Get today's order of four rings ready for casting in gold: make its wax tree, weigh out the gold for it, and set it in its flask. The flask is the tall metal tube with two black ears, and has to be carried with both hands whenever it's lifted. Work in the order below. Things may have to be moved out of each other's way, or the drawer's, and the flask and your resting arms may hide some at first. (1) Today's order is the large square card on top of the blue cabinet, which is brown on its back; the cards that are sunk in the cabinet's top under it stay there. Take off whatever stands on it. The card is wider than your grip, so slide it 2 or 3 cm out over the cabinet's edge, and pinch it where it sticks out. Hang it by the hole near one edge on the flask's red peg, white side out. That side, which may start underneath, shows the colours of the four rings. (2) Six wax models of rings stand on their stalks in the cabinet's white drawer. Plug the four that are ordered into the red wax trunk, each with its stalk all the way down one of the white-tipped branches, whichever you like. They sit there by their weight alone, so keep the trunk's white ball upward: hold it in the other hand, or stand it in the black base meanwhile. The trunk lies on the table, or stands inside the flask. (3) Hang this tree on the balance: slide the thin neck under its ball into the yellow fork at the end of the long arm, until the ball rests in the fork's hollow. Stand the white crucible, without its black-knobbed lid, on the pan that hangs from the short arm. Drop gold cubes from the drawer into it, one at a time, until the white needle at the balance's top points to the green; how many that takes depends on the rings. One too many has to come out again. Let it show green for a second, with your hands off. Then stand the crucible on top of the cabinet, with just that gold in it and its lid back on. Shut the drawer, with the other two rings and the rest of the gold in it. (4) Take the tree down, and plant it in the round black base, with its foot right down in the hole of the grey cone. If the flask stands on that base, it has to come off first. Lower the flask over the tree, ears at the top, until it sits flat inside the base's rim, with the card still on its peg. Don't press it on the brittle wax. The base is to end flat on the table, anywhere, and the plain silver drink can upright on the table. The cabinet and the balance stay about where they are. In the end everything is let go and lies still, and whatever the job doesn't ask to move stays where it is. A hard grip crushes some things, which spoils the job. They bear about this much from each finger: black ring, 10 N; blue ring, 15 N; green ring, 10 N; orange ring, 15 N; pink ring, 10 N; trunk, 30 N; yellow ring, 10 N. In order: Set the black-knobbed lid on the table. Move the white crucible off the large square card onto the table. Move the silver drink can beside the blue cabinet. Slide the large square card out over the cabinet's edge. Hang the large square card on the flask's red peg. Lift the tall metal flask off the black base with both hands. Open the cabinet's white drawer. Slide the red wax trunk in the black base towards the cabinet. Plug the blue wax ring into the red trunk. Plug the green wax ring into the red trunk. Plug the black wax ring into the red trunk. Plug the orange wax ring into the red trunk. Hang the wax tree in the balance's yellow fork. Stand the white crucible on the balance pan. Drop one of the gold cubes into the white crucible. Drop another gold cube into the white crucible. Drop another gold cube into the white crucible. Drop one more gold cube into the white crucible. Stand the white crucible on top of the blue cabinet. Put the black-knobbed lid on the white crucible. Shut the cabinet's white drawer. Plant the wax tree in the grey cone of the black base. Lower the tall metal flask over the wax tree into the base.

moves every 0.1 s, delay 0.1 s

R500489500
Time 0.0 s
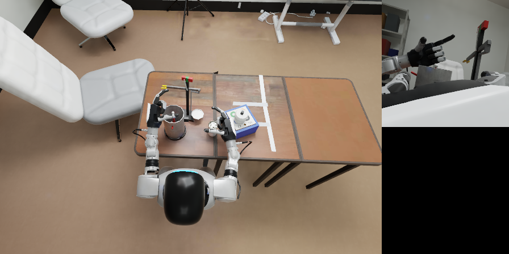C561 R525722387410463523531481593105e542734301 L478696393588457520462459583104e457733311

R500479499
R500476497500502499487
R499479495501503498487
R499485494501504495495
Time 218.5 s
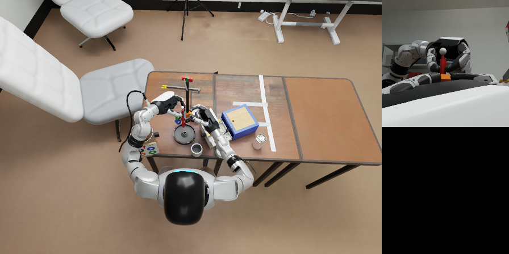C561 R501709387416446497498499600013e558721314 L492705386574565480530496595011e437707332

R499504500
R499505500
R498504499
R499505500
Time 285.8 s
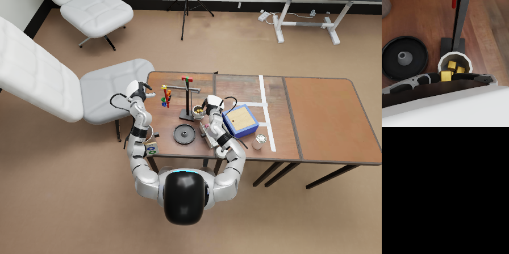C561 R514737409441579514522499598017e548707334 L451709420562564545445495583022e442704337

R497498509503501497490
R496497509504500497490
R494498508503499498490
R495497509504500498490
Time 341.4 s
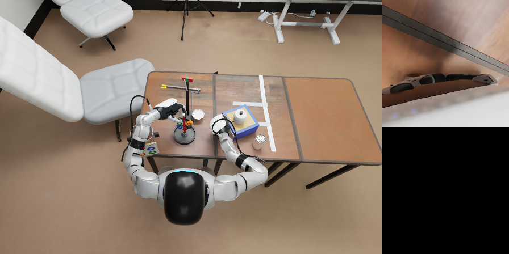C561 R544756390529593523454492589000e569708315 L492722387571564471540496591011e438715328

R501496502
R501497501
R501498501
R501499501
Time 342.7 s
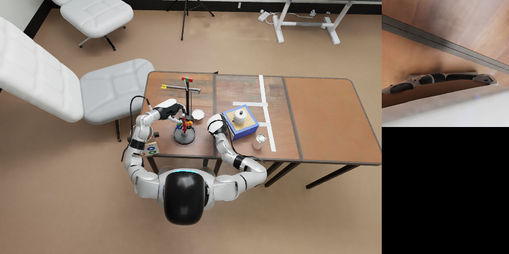C561 R540751388531592525457490590002e568708315 L492723387571564471541497591011e438715327

R486493489496496508500 L499502500
R488494489493496514509 L499502501
R488494488492495518509 L500502500
R485493486490495521506 L500502501
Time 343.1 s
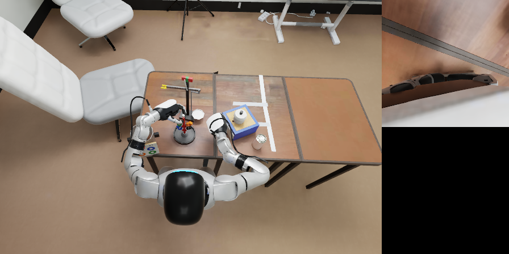C561 R538746386521595523457488590005e570705314 L491723387571564471541496591011e438715327

R483490486490494523500 L500503500
R482488486490494524516 L501504500
R484487485490495524515 L501505499
R483485485490495524509 L501503499
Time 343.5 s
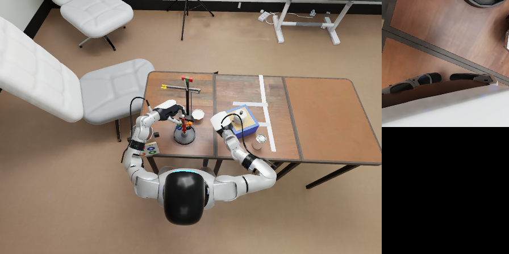C561 R537742383497599515459485590015e574700309 L491724387571564471540496591011e438716327

R485484485489496523500 L501502499
R485483484489496523515
R486482484489497523515
R486481483488496524508
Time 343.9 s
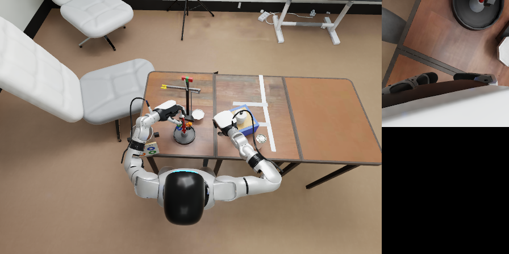C561 R535736379474596505462485591026e576695305 L491725387571564471540496592011e438716326

R486479484488496524500
R488478484488496524500
R488478483487496523500
R489478483487496521500
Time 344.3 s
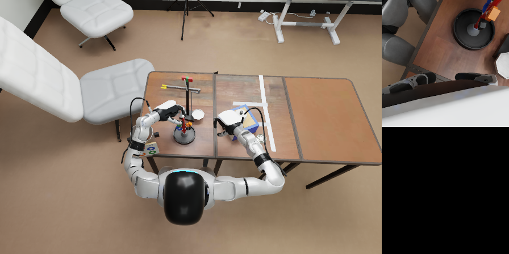C561 R533731376454589495464487593028e577692303 L491725387571564471540496592011e438716326

R489478485489496519500
R491482487491497516500
R492484489493497514500
R493486490494497512500
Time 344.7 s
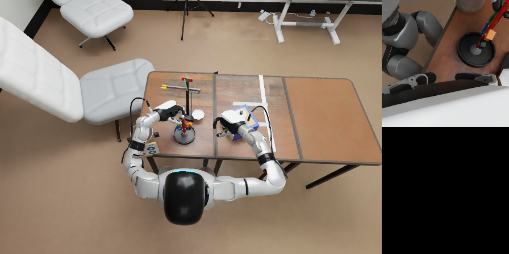C561 R532725372438576482465493593028e577691302 L491725387571564471540496591011e438716326

R493487491494497511500
R494488492495498510500
R494488492495498510500
R493487493496498510500
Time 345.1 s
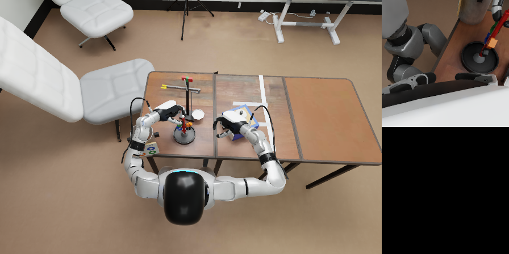C561 R531722370432570477464496593028e577690302 L491725387571564471540496591011e438716326

R494489493496497510500
R494491495498498508500
R495492497499498506500
R494493497500498505500
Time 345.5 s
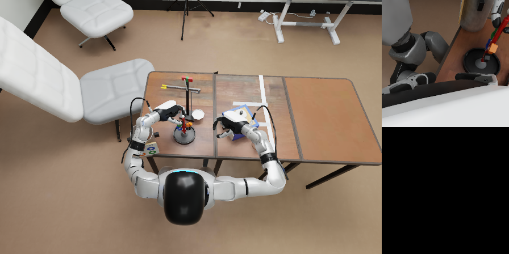C561 R531721368429565474464498593029e577690302 L491725387571564471540496591011e438716326

R494494497500498505500
R494493498500499505500
R495493498500499505500
R496495498500499504500
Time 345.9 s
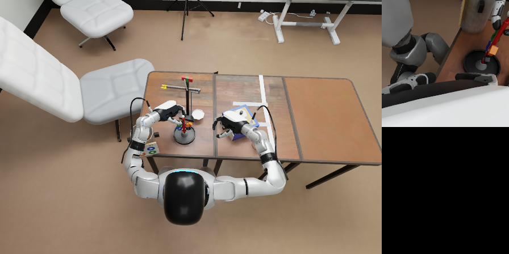C561 R531720368428564473463498593029e577690302 L491725387571564471540496591011e438716326

R497497499
hold
hold
hold
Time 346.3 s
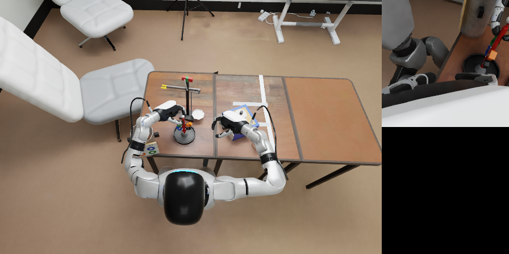C561 R530719368427562473462497593029e577691302 L491725387571564471540496591011e438716326

hold
L501502500
L501504499
L501507499
L501507499
L501507500
L500508500
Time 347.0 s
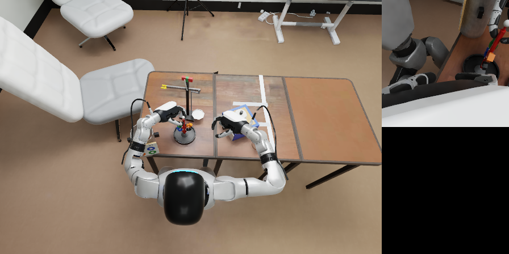C561 R530719368427562473462497593029e577691302 L492727386571564471540496592011e438717325

L500506500
L500503500
L500502500
L500502500
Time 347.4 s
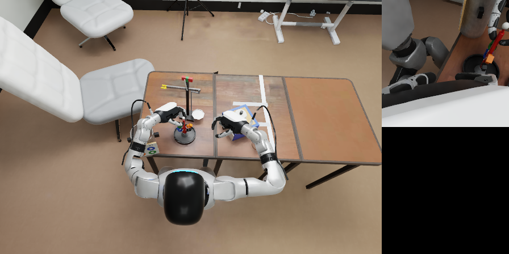C561 R530719368427562473462497593029e577691302 L492728386571564472540496591011e438717325

L500502500
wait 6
L500500500500500500531
L501499500500500500531
L495495501500500500515
L490490504500500500505
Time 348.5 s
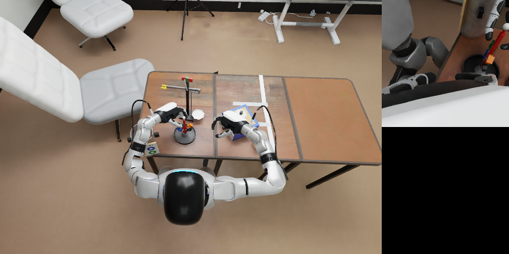C561 R530719368427562473462497593029e577691302 L492729386571564471540496591028e438717325

L485487506
L484482507
L483480505503500500500
L482479503504500501500
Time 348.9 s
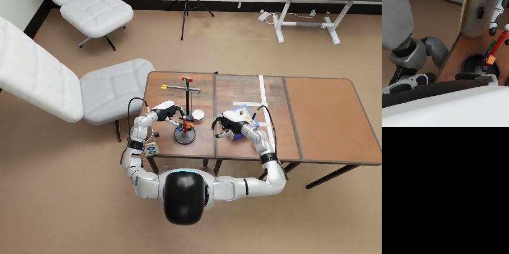C561 R530719368427562473462497593029e577691302 L487727388571564470540498592029e437715326

L475474500505498503500
L471469496507496505500
L473470496507496504500
L475472492505495501500
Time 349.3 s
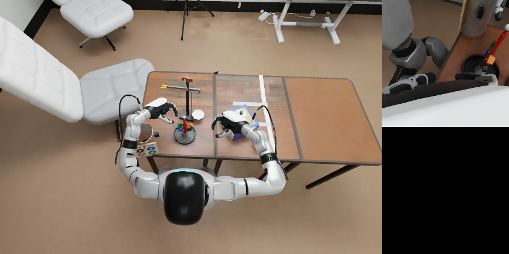C561 R530719368427562473462497593029e577691302 L478721388567570476537496593029e433712325

L470474490503493498500
L466474489503492498500
L465475488503492495500
L464478487503491493500
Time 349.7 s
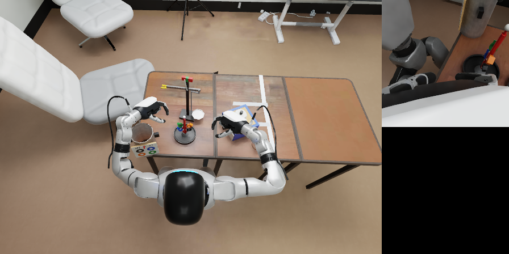C561 R530719368427562473462497593029e577691302 L468715385569570483530494595029e428710320

L468481489503492493500
R491499499502499499500 L468482489503491494500
R482498498503497499500 L465485487502491494500
R475498496504496498500 L459485485503489493500
